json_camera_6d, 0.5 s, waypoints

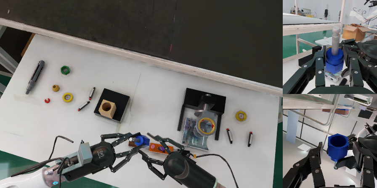R 10 156 718, -83 -54 18, -54 84 2, 56. L -7 144 695, 93 -37 6, 36 83 -43, 33. Camera 931, 0 -35 -94
{"right": {"position": [0.010, 0.156, 0.718], "rotation": [0.158, 0.082, 0.984, -0.541, 0.841, 0.017], "gripper": 0.056}, "left": {"position": [-0.007, 0.144, 0.695], "rotation": [-0.110, -0.421, -0.901, 0.357, 0.829, -0.431], "gripper": 0.033}}

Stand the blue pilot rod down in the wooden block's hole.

{"right": {"position": [0.010, 0.156, 0.718], "rotation": [0.158, 0.082, 0.984, -0.542, 0.840, 0.017], "gripper": 0.000}, "left": {"position": [-0.007, 0.144, 0.695], "rotation": [-0.110, -0.422, -0.900, 0.357, 0.828, -0.432], "gripper": 0.000}}
